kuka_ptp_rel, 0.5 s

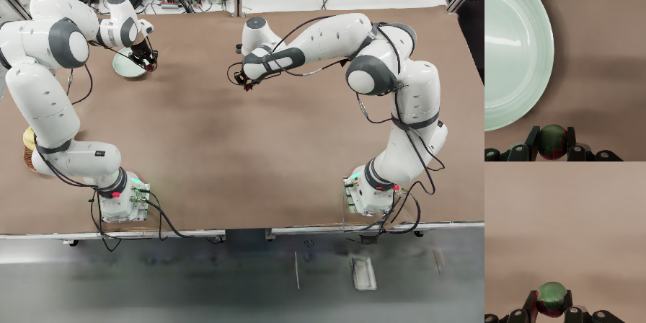R joints 43 33 4 -101 1 135 44, 445 -26 86, -3 5 -100, 3 -100 -5, 25. L joints -3 24 -5 -117 1 141 -12, 582 450 74, -3 -1 -100, 6 -100 0, 27. Camera -312 24 1131, 35 -1 -94, -3 -100 0

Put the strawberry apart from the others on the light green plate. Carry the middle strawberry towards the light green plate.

R: PTP_REL {A1 3.64, A2 11.19, A3 -0.13, A4 18.31, A5 -0.19, A6 -7.13, A7 3.37}
R: GRIP(0.0)
L: PTP_REL {A1 4.66, A2 3.50, A3 1.29, A4 4.04, A5 -0.44, A6 -0.36, A7 7.64}
L: GRIP(0.0)
